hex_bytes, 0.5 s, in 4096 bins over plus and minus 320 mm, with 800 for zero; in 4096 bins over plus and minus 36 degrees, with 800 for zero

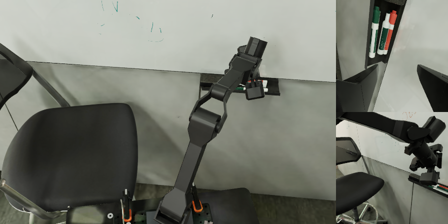R 314 917 1001, 34 68 65, -18 -63 75, 53. Camera 1068, 0 75 66, 100 -1 0

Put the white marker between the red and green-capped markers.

done
